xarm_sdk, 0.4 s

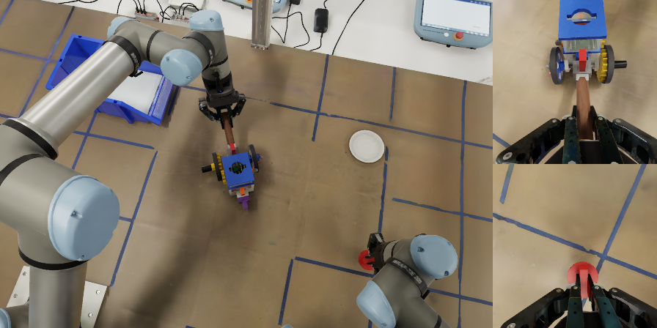R 348 -449 68, 0 0 -100, -93 -36 0, 13. L 642 22 99, -38 -20 -90, -42 91 -3, 23. Camera 256 -122 972, 30 7 -95, 22 -98 0
right.set_servo_cartesian([347.8, -448.6, 67.6, 179.9, -0.1, -68.9])
right.set_gripper_position(123)
left.set_servo_cartesian([641.8, 22.4, 98.7, -178.4, -25.4, -155.7])
left.set_gripper_position(220)

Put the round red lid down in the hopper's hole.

right.set_servo_cartesian([449.4, -352.4, 114.6, 179.5, 0.0, -67.4])
right.set_gripper_position(0)
left.set_servo_cartesian([641.8, 22.4, 98.8, -178.4, -25.4, -155.6])
left.set_gripper_position(0)
